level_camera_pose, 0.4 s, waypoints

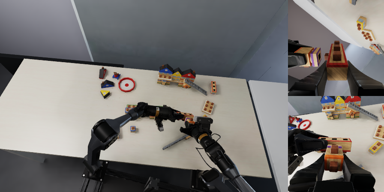R 263 822 329, -16 59 79, 96 28 -1, 31. L 219 852 392, 97 24 0, -15 60 79, 31. Camera 1056, 2 86 51, 100 -3 0
R566705332484559579596528499031 L555713348597524500485560579031

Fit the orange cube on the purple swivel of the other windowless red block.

R565705332483559579596528500020 L555713348597524500485560579020
